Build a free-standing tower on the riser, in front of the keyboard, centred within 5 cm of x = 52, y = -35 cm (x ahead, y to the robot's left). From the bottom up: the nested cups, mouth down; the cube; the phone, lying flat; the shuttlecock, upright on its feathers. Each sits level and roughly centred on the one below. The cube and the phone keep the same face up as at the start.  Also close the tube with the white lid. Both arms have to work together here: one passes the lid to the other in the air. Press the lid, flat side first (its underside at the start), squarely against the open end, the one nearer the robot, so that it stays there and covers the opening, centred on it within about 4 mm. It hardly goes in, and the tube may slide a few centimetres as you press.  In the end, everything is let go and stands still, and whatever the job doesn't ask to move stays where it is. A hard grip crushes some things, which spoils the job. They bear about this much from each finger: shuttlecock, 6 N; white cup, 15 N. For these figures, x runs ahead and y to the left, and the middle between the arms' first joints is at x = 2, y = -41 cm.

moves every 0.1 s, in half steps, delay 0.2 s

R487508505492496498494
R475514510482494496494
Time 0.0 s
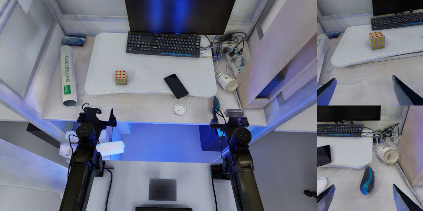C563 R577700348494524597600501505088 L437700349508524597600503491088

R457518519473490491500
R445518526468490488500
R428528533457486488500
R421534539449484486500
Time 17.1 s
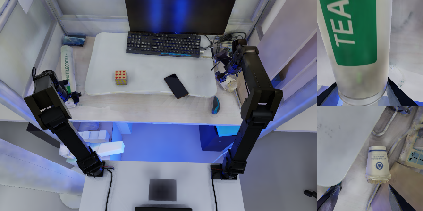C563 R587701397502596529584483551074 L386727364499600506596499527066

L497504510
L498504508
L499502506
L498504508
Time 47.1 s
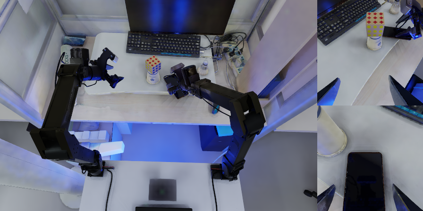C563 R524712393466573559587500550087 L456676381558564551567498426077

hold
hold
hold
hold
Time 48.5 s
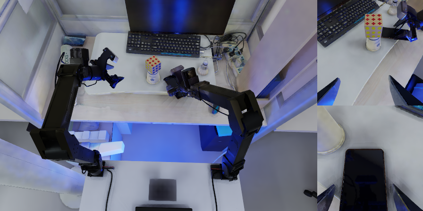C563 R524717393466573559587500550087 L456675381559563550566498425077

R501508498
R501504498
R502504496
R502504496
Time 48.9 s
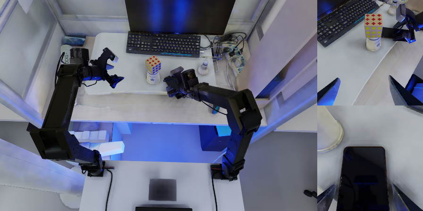C563 R524718393466573560587500550087 L456675381559563550566498425077

R502504496
hold
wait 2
R501500498498498499468
R501500498498498499468
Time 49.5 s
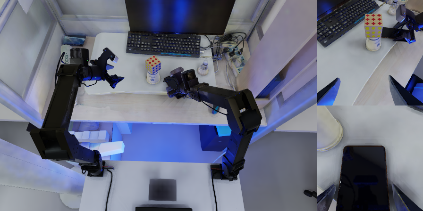C563 R524719393466573559587500550087 L456675381559563550566498425077

R501502498498498499480
R501502498498500499483
R501500498498500499483
R501500498498500499483
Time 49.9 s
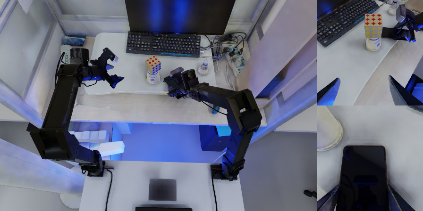C563 R524719393466573559586500550072 L456675381559563550566498425077

R500488496
R499474493
R496446480
R492418476505498503490
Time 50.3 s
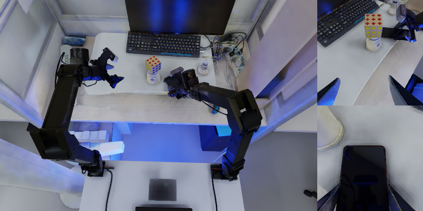C563 R525718391467575557586500550072 L456675381559563550566498425077

R484384474508496506490
R483366476508496506490
R479358479507494504490
R477356484505492503490
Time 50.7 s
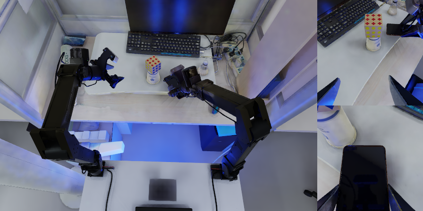C563 R523702385464575556585500553072 L456675381559563550566498425077

R478378509504492502490
R481400529504490502490
R485440544504490502490
R488466547502490501490
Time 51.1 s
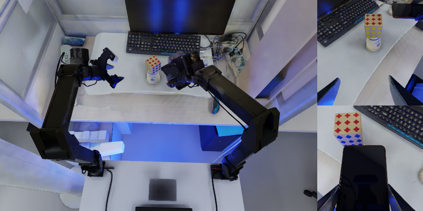C563 R519679385461574555582500558072 L456675381559563550566498425077

R491490549504494502490
R492500547505496503490
R491498531505498503490
R490486520507498504490
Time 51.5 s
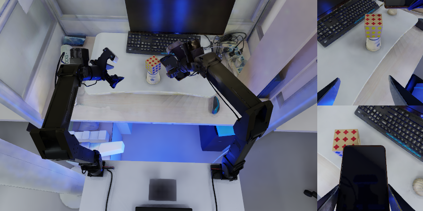C563 R519679393460576552580500560072 L456675381559563550566498425077

R490476511509498504490
R493478510509498504490
R494480508509500504490
R494480508508500506490
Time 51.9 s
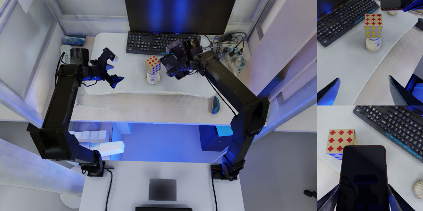C563 R518680394460576552579500561072 L456675381559563550566498425077

R494482508506500505490
R496488504
R499492502
R499494502
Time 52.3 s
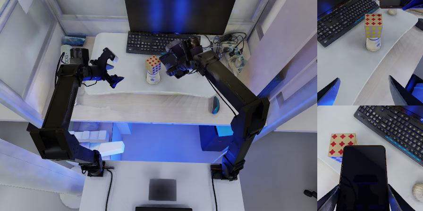C563 R518678395459574553579500561072 L456675381559563550566498425077

R499494502
hold
hold
hold
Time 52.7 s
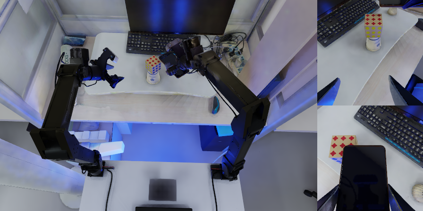C563 R518677396459573554579500561072 L456675381559563550566498425077

hold
R486502506
R470504512
R445508522499498497490
R432514529497496496490
R423520533
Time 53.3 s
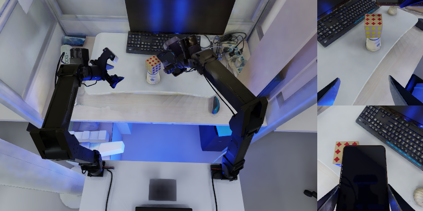C563 R512676398457572554578500562072 L456675381559563550566498425077

R421522532497498496490
R436526526
R453530519
R479530512
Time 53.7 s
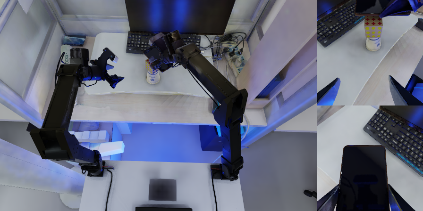C563 R496678404455572552576501565072 L456675381559563550566498425077

R494528508
R500522504
R500518504
R503516504
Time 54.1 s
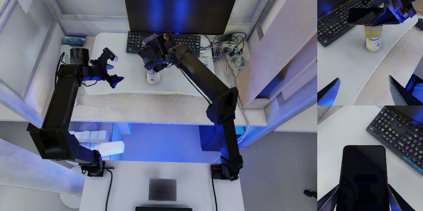C563 R493681405455573552576501564072 L456675381559563550566498425077

R501512503
R502510501
R504510502
R504508502
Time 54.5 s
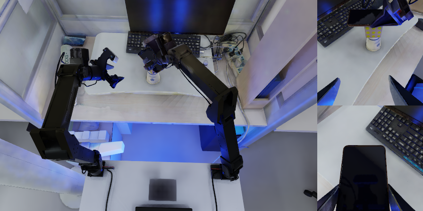C563 R493682405456573552576501564072 L456675381559563550566498425077

R501504503
hold
hold
hold
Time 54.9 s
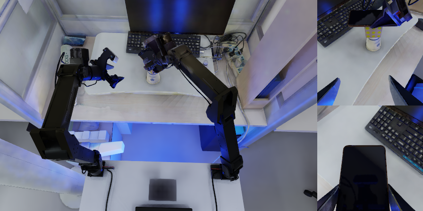C563 R493683406456573552577500564072 L456675381559563550566498425077

R500502500500498500516
R500502500500498500516
R501504498498498499513
R504508497
R504508496
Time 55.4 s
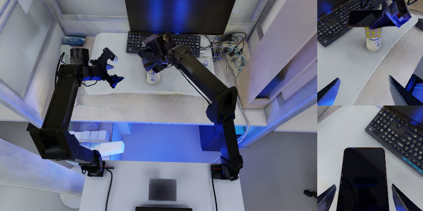C563 R493682406456572553577500564086 L456675381559563550566498425077

R504510497
R502508496
R503496495
R505484494
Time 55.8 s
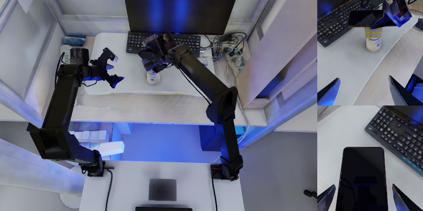C563 R493683406456573553577500564087 L456675381559563550566498425077

R521468497504502502500
R538458501506502505500
R567456504512502508500
R590456511516504512500
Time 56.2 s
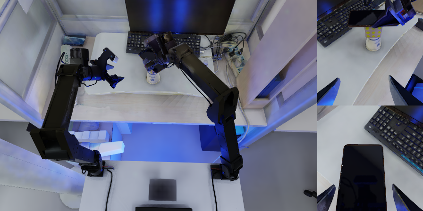C563 R496681405457574552577500564087 L456675381559563550566498425077

R615478515520506514460
R627496514523506516460
R633518506525504517472
R633526501527504518491
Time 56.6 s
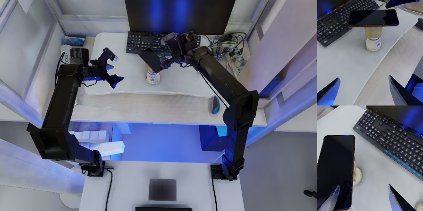C563 R515678406455568559580500561065 L456675381559563550566498425077

R631532498527504518500
R630534495529502519500
R621532504528502516500
R614528514526502515500
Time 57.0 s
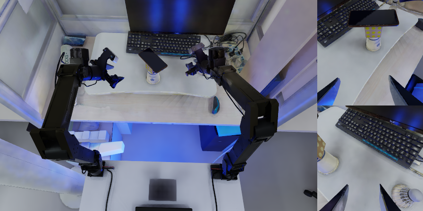C563 R543688405453556568583502556046 L456675381559563550566498425077

R588518530521500511500
R566518537516498508500
R539508544512498504500
R517496546510496503500
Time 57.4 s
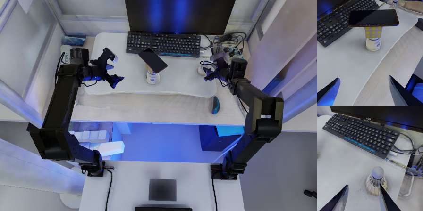C563 R564695408452544576585502553046 L456675381559563550566498425077

R503490530506498501500
R499492511
R498494504
R498494504
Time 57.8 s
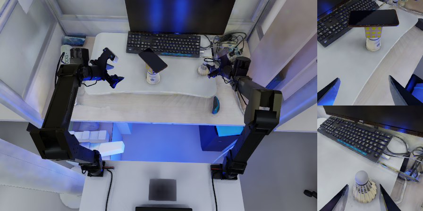C563 R568696414451540577585502553046 L456675381559563550566498425077

R497494501
R497496501
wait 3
R494500504
R490506506
R485514513
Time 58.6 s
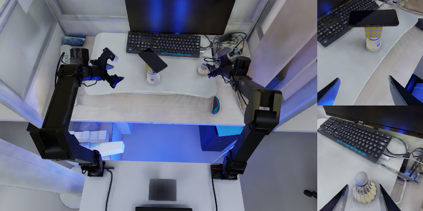C563 R568696415450540577584501554046 L456675381559563550566498425077

R483520516
R484520519
R486520520
R491518518
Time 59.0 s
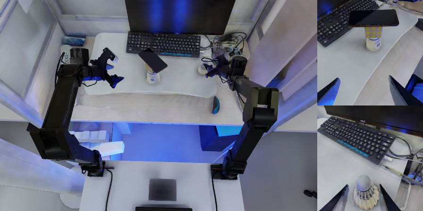C563 R564699417449540577584501555046 L456675381559563550566498425077

R495514515
R498506508
R500502504
hold
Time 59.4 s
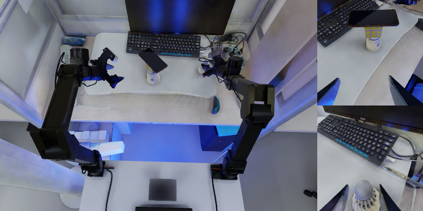C563 R562701419450540577584501554046 L456675381559563550566498425077

hold
hold
hold
R502502501500500500495
R502500501500500500495
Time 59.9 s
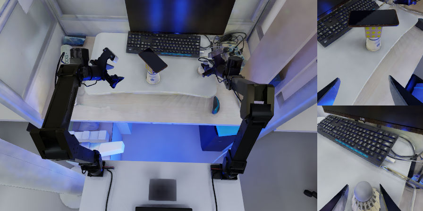C563 R562701420450539577584501554046 L456675381559563550566498425077

R500500500500500500495
R500500500500500500495
R501500498500500500495
R501500498500500500495
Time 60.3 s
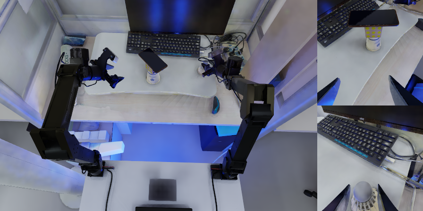C563 R563702420450540577584501554040 L456675381559563550566498425077

R500500500500500500495
R500500500500500500495
R500500500500500500495
R500500500500500500495
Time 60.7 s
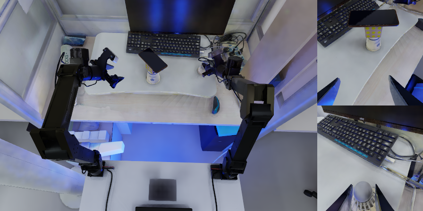C563 R563702420450540577584501554032 L456675381559563550566498425077

R500500500500500500495
R500500500500500500495
hold
hold
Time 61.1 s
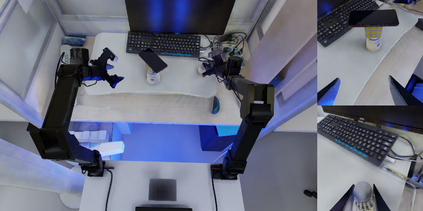C563 R563702420450540577584501554026 L456675381559563550566498425077

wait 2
R496486498
R491472496
R475448488
R458430481500498500500
R434414472
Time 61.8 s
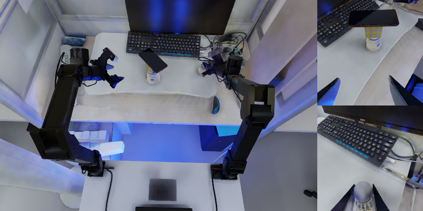C563 R561698419450540577584501554025 L456675381559563550566498425077

R420406463499498502500
R406402456497498501500
R402402454498498499500
R398410449
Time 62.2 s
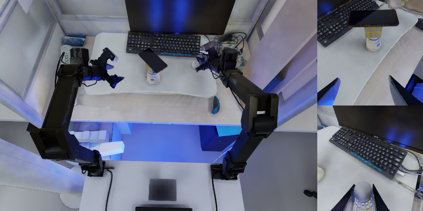C563 R546680413448538576582500557025 L456675381559563550566498425077

R398416449496500500500
R407432454
R420444458496500498500
R440466468
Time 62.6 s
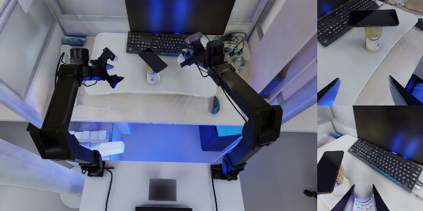C563 R525662404445538574581500559025 L456675381559563550566498425077

R454476475
R478488487
R493494496
hold
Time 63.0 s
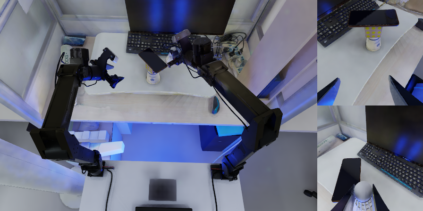C563 R514657399445539574580500560025 L456675381559563550566498425077

R505498503
R504500502
hold
hold
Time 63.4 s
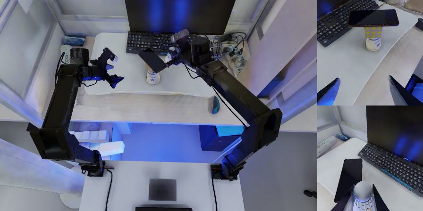C563 R515657399446539574581500559025 L456675381559563550566498425077

hold
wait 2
R486502506
R471502513
R446506518
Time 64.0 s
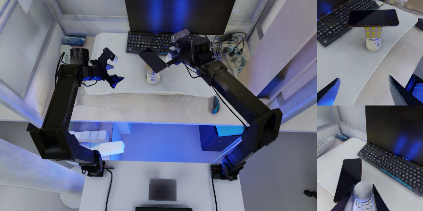C563 R514657399446539574581500559025 L456675381559563550566498425077

R432508524
R423512529
R423516529
R437518523
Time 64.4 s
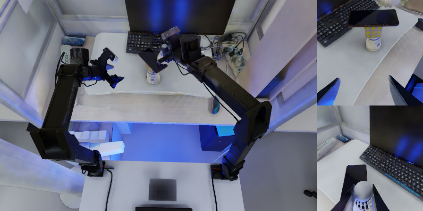C563 R502658404446540574581500559025 L456675381559563550566498425077

R452520516
R476518513
R488516505
R496508503
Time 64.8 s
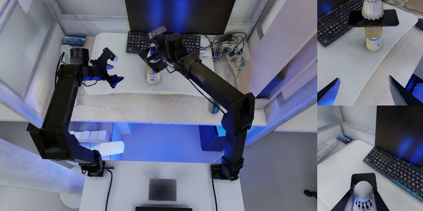C563 R493662407446541574581500559025 L456675381559563550566498425077

R497506501
R497504501
R498504499
R498504499
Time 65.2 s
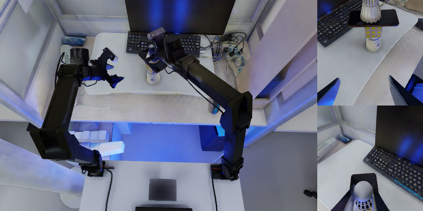C563 R492664408446540574581500559025 L456675381559563550566498425077

R498504499
R498504499
hold
hold
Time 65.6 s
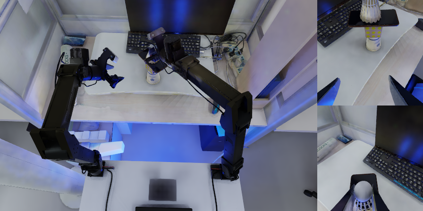C563 R492664408446540574581500559025 L456675381559563550566498425077

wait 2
R499502497
R502500496
R503500495
R504500493
R505502494
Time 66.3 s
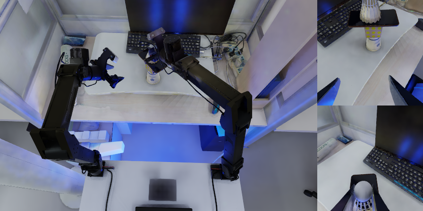C563 R492664408446539575581500559025 L456675381559563550566498425077

R505502494
R505502494
R505502494
R503502495
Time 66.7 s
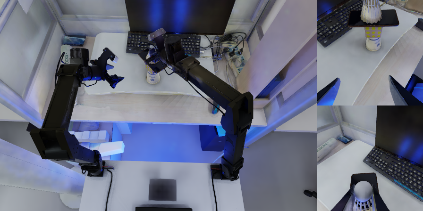C563 R493664407446539575581500559025 L456675381559563550566498425077

R502502496
hold
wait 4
R501502498498500499531
R500502500500500500531
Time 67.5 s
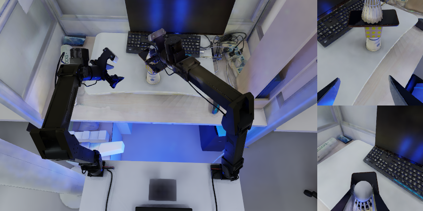C563 R493664407446539575581500559025 L456675381559563550566498425077

R499494502502500501520
R498488504
R498488504
R498490504
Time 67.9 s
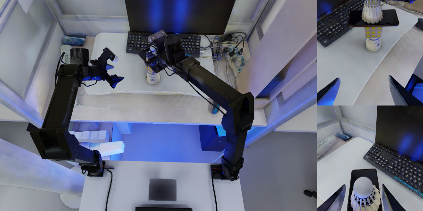C563 R494666406447542574581500559055 L456675381559563550566498425077

R499492502
R505494494
R512494484
R525492468
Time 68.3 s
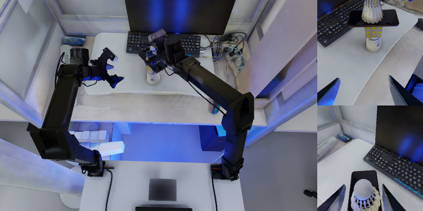C563 R493665406446540574581500559056 L456675381559563550566498425077

R533490456
R544490439502500501532
R553492426502500501532
R553494426500500500520
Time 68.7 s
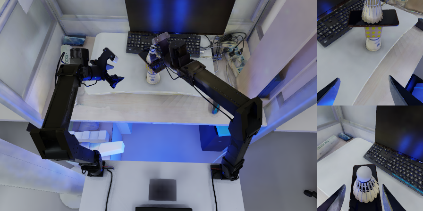C563 R499663398446540574581500559067 L456675381559563550566498425077

R549496433
R539502448
R532506458
R519510476
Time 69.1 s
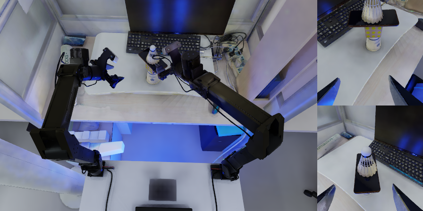C563 R508660385446538575581500559087 L456675381559563550566498425077

R509510491
R504512497
R503512499
R503512499
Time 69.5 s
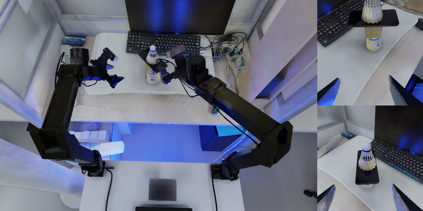C563 R511660382446538575581500559087 L456675381559563550566498425077

R503512499
R503510499
R501506498
hold
hold
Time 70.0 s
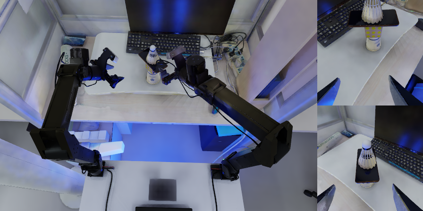C563 R511661382446540574581500559087 L456675381559563550566498425077

hold
hold
hold
hold
